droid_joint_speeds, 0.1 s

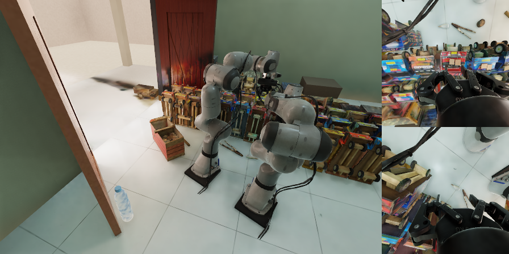R joints 16 -57 -2 -164 1 111 -34, 271 -122 300, 5 7 -100, -76 65 1, 87. L joints 2 -12 -16 -114 -4 102 -24, 482 72 412, 0 -1 -100, -22 98 -1, 45. Camera -813 -302 980, 63 53 -56, 65 -76 0

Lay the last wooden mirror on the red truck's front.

[0.00, 0.00, 0.00, 0.00, 0.00, 0.00, 0.00, 0.01, 0.00, 0.03, 0.02, 0.33, 0.01, -0.32, -0.01, 0.02]
